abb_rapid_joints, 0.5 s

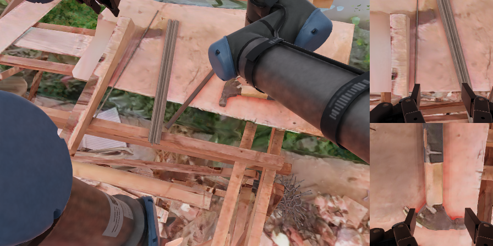R joints -47 -116 -89 -64 90 132, 562 8 125, 0 0 -100, -100 1 0, 61. L joints -64 -91 -99 -67 82 28, 567 418 305, 26 -2 -97, -7 -100 0, 53. Camera 72 2 772, 40 22 -89, 26 -96 -13
T_ROB_R: MoveAbsJ [-47.2,-116.5,-89.4,-64.4,89.9,132.2], vmax, fine, tool0;
T_ROB_R: g_MoveTo 61.5;
T_ROB_L: MoveAbsJ [-64.0,-90.7,-99.1,-66.9,82.5,28.3], vmax, fine, tool0;
T_ROB_L: g_MoveTo 53.2;

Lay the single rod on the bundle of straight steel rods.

T_ROB_R: MoveAbsJ [-53.0,-102.9,-95.1,-71.8,89.8,126.4], vmax, fine, tool0;
T_ROB_R: g_MoveTo 84.0;
T_ROB_L: MoveAbsJ [-69.0,-115.7,-76.8,-71.4,87.3,25.8], vmax, fine, tool0;
T_ROB_L: g_MoveTo 31.5;
